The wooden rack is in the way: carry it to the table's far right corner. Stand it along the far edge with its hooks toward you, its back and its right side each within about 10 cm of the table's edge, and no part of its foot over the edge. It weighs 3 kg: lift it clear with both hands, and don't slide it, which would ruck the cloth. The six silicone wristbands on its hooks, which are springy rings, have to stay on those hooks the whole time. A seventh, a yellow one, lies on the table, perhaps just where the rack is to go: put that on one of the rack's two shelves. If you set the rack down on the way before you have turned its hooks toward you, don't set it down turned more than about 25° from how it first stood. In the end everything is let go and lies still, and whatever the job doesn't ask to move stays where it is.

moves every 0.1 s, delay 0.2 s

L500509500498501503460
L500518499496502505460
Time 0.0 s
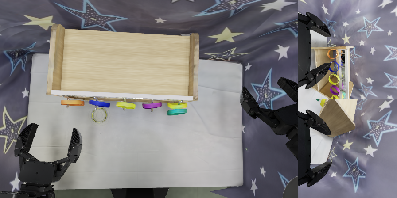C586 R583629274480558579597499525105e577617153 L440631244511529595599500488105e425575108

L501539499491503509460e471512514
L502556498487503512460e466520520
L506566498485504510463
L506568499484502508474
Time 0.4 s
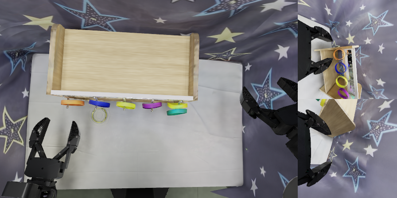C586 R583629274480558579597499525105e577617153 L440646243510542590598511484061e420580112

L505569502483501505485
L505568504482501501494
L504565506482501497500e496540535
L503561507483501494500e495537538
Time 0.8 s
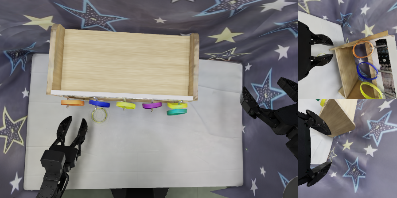C586 R583629274480558579597499525105e577617153 L441675242508565576597512479036e416593121

L501543507488501495500
L500528506492500497500
L501513503497500498500
L501503502
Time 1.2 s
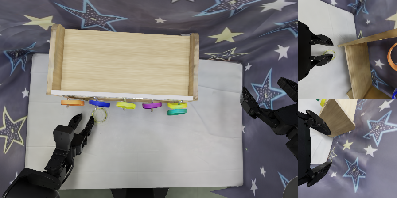C586 R583629274480558579597499525105e577617153 L442694244514577562597501477035e416604132

hold
hold
hold
L502510503
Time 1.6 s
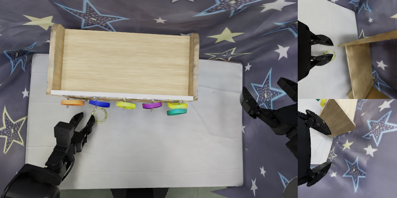C586 R583629274480558579597499525105e577617153 L442695244514577562597500477035e416606134

L503518507
L503529510
L504536512
L503530508
L502519505
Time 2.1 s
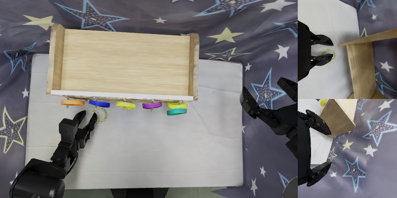C586 R583629274480558579597499525105e577617153 L443706247514577562597500477035e417609138

L500509503500500500466e495503508
L500503501500500500466e494500505
L500500502501500501475
L500500501500500500494
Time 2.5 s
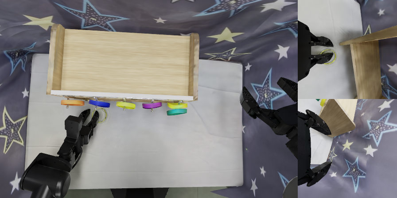C586 R583629274480558579597499525105e577617153 L443711248514577562597500478016e418612142

hold
hold
hold
L499483501
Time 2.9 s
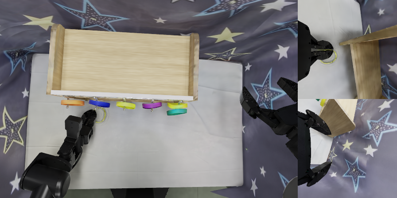C586 R583629274480558579597499525105e577617153 L444711248515577562597500477003e417611142

L500467501
L500459500
L500460498
L499476499
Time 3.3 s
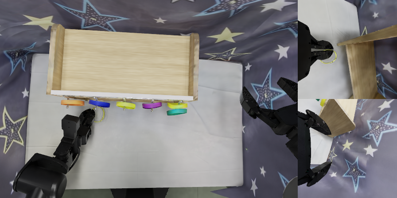C586 R583629274480558579597499525105e577617153 L444700249515577562597500477003e416610140

L499492499
L499501497
L500501498
hold
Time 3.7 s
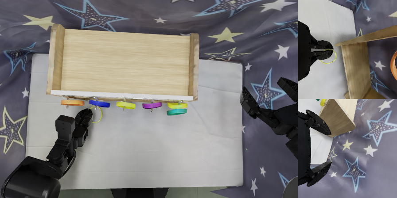C586 R583629274480558579597499525105e577617153 L444694249515577562597500477003e414607137

hold
L493495499
L486489499500501501498
L471475502
L460463504501502501498
L453453512503502502498
